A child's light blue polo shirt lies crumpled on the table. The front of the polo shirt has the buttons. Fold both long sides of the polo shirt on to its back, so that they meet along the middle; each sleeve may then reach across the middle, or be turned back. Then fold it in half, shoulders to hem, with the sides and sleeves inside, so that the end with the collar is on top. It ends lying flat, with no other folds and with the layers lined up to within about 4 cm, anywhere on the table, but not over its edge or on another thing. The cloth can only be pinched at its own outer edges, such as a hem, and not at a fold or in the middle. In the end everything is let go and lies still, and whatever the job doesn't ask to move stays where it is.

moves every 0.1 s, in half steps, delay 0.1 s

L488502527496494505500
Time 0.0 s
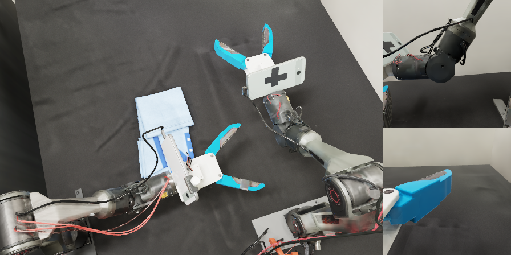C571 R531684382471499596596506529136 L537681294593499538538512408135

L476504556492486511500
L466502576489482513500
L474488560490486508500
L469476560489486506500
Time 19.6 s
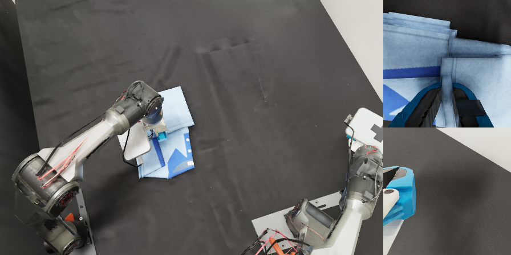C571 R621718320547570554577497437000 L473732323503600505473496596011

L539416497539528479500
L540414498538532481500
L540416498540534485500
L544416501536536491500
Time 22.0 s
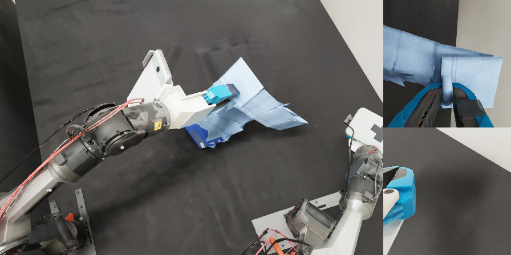C571 R621718320547570554577497437000 L522655322569557545554419522011

L565380503530534472500
L561378503526530465500
L555376504522528461500
L550372504519526455500
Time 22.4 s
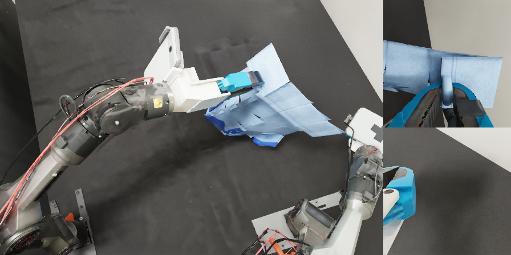C571 R621718320547570554577497437000 L533640322583542536545411500011

L548370503517524452500
L546368504516522450500
L542370506514522451500
L540372506512522452500
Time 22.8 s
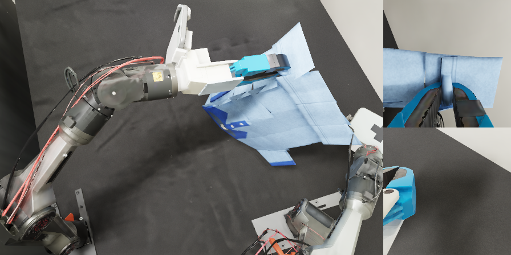C571 R621718320547570554577497437000 L542623322595519523523403487011

L538374507512522452500
L537378500511522453500
L537380496510524456500
L520416496506516469500
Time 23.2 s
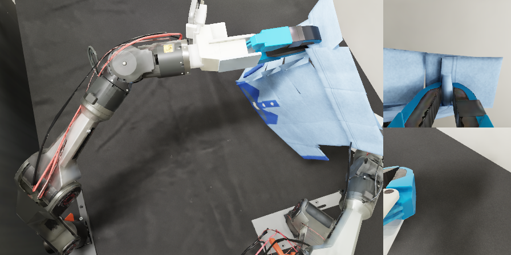C571 R621718320547570554577497437000 L551606324599494511496402479011

L504450495502508483500
L495474496500502491500
L495480498
L493482499
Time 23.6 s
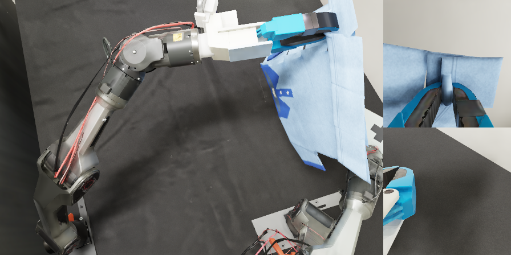C571 R621718320547570554577497437000 L553599324599485505486404477011

L494484501
L494488501
L495490503
L495492503
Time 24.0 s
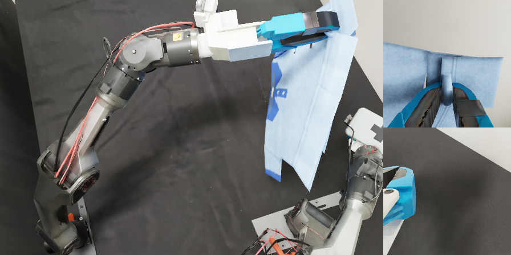C571 R621718320547570554577497437000 L553598323599483505485404478011

L497494504
L496496502
L498496501
hold
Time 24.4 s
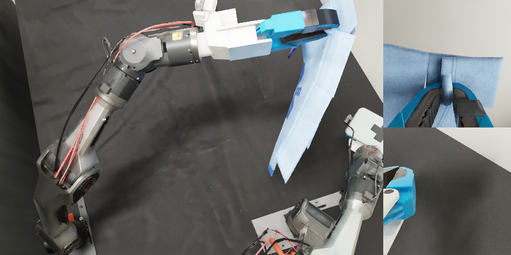C571 R621718320547570554577497437000 L553598324598483506484404478011

hold
hold
hold
hold
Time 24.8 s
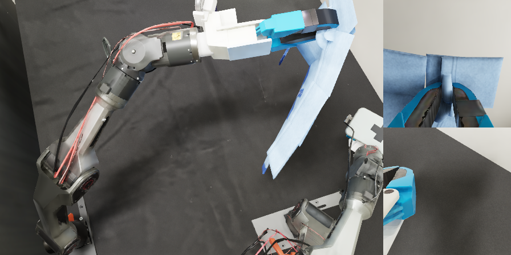C571 R621718320547570554577497437000 L553598324598483506484404478011

hold
hold
hold
hold
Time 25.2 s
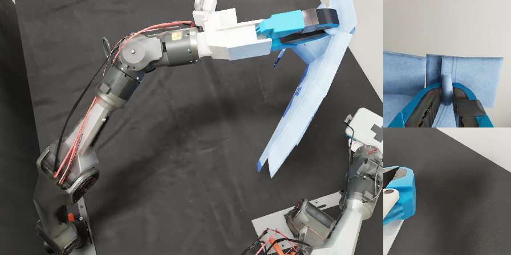C571 R621718320547570554577497437000 L553598324598483506484404478011

hold
hold
hold
hold
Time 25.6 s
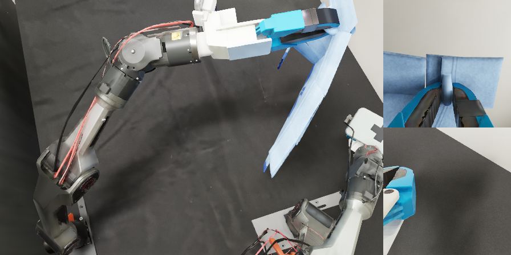C571 R621718320547570554577497437000 L553597324598482506484404478011

hold
hold
hold
hold
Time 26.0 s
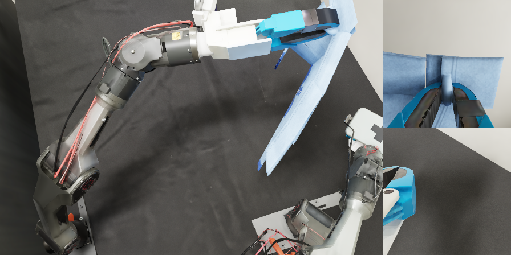C571 R621718320547570554577497437000 L553597324598483506484404478011

hold
hold
hold
hold
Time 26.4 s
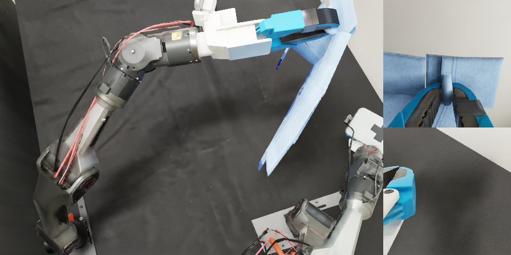C571 R621718320547570554577497437000 L553597324598483506484404478011

hold
hold
hold
hold
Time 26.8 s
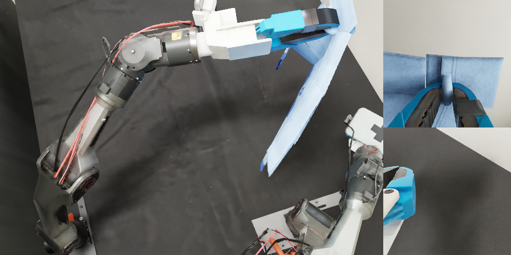C571 R621718320547570554577497437000 L553597324598483506484404478011

hold
hold
hold
hold
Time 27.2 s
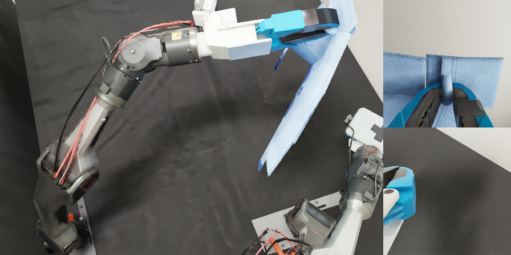C571 R621718320547570554577497437000 L553597324598483506484404478011

hold
hold
hold
hold
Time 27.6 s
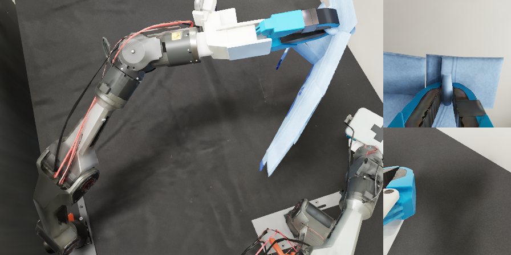C571 R621718320547570554577497437000 L553597324598483506484404478011

hold
L475512505509496511500
L450522514520492523500
L432532517528490530500
L425536516530488534500
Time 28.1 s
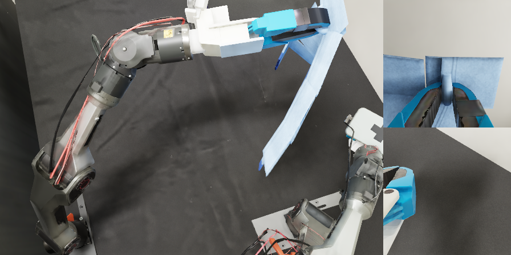C571 R621718320547570554577497437000 L548599326599489508491404472011

L424536512533490534500
L425538509531490535500
L426546511527488536500
L425552514524486535500
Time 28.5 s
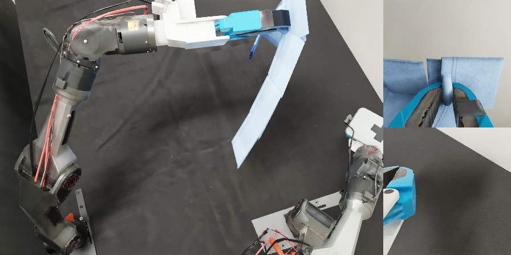C571 R621718320547570554577497437000 L535604329599505514511411456011

L449542507516492525500
L453552510509490525500
L452566513504488528500
L452568513503486526500
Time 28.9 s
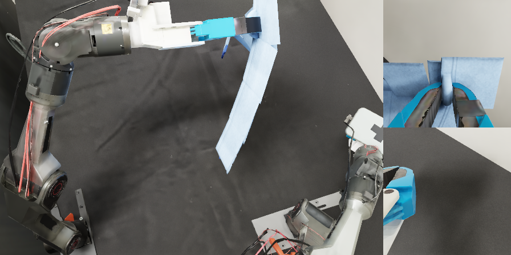C571 R621718320547570554577497437000 L525609330596517521526417450010

L450572514501484527500
L449576512498484526500
L448580513498482526500
L444582515497480527500
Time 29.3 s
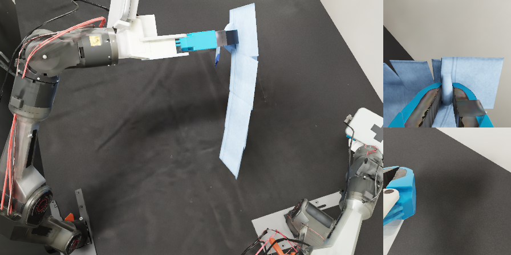C571 R621718320547570554577497437000 L517619332591530529541422452010

L442582516497480527500
L444580519496478525500
L443580518496478525500
L444580519496478525500
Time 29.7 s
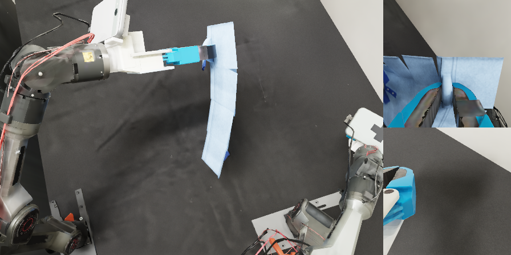C571 R621718320547570554577497437000 L508631333582544538557429459010

L443580518496478525500
L446580514493480524500
L447580511492482523500
L446580509493482520500
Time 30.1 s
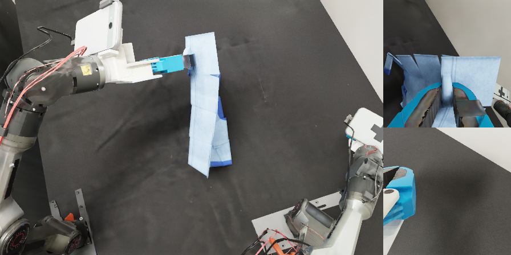C571 R621718320547570554577497437000 L498643336570555546571437469010

L445580508492486518500
L445580508491488516500
L445584508489488517500
L458562507493492513500
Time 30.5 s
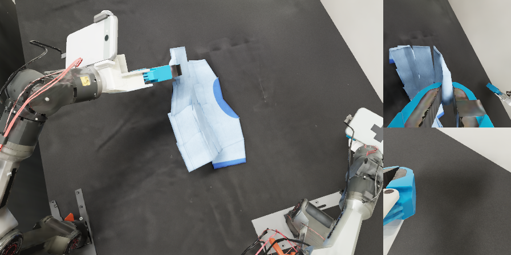C571 R621718320547570554577497437000 L489654336561564548578442478010

L456560508493492513500
L449564507493492513500
L440574508490490515500
L455560506493492513500
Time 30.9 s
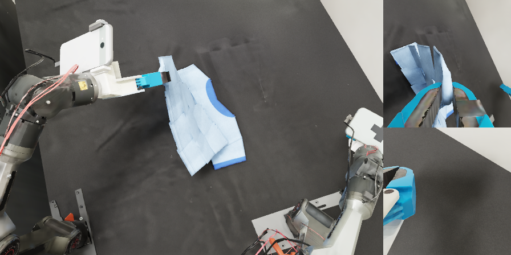C571 R621718320547570554577497437000 L482663336555569548582445485010

L455562506493494513500
L450566505492492514500
L441578505490492515500
L454562503491494512500
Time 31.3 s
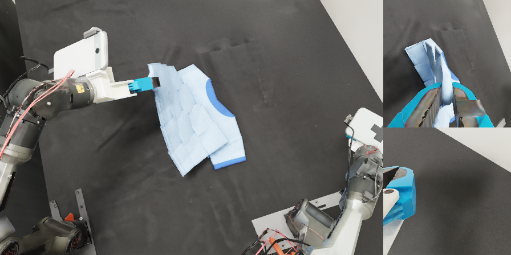C571 R621718320547570554577497437000 L475672337548574547586449492010

L454564503492494514500
L449568503492494514500
L440580503490492515500
L455564502492494514500
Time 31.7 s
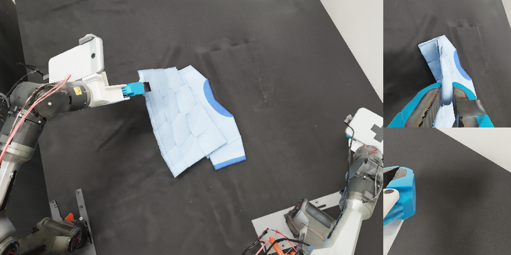C571 R621718320547570554577497437000 L468681338542578545588453498010

L454562500492496514500
L448568501490494515500
L439582502488492516500
L453568501489494513500
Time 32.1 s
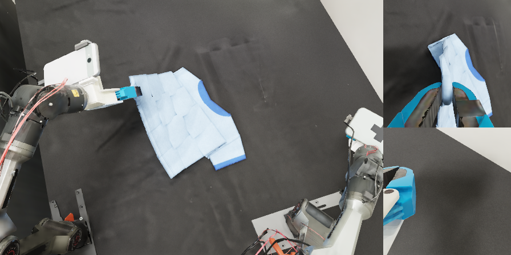C571 R621718320547570554577497437000 L461689339536582544591458504010

L452572499487496514500
L449578498484494516500
L441592496481492520500
L453576494484496516500
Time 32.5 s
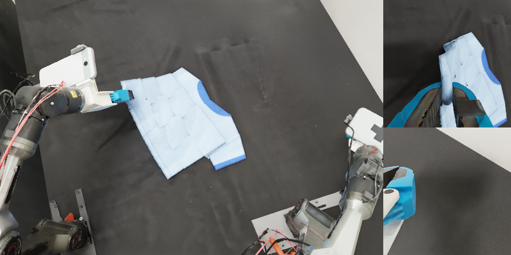C571 R621718320547570554577497437000 L454697339529586542593464510010

L452576492482494517500
L448580492480494518500
L438592491477492520500
L450578489481494515500
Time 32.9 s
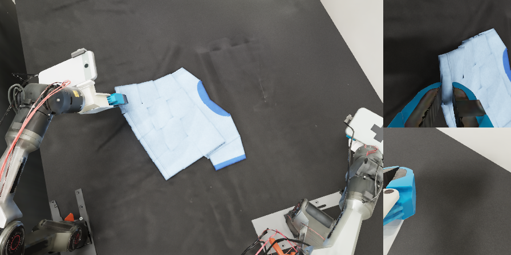C571 R621718320547570554577497437000 L447707340521591536594471516010

L449578487479494516500
L447582486477492517500
L442586486476492518500
L450574484479494516500
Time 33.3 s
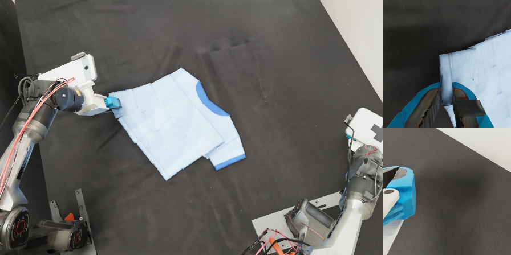C571 R621718320547570554577497437000 L440716340514595529595479523010

L455566484481496515500
L459560484483496514500
L461558483483496514500
L465552483483498511500
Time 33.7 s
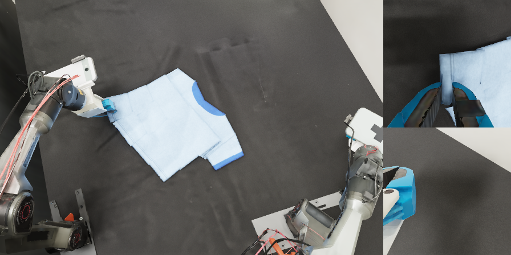C571 R621718320547570554577497437000 L435724340507597523595487527010

L468546483485498510500
L472540483487500509500
L475534484489500509500
L476532486490500508500
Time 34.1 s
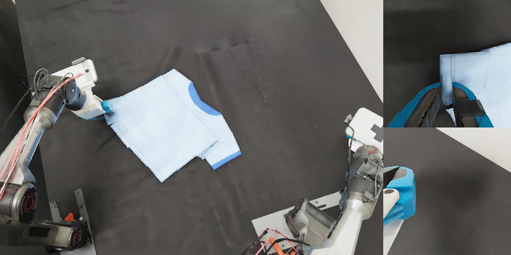C571 R621718320547570554577497437000 L432728339503598519595491530010

L476534486489500509500
L475534484489500509500
L479530482489500506500
L482524485491500505500
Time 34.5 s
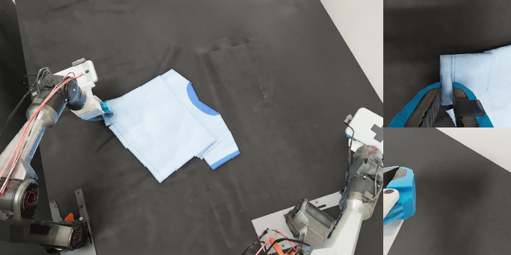C571 R621718320547570554577497437000 L430731339501598517595494531010

L487520484491502505500
L489520483491502505500
L489520483491502505500
L489518483491502505500
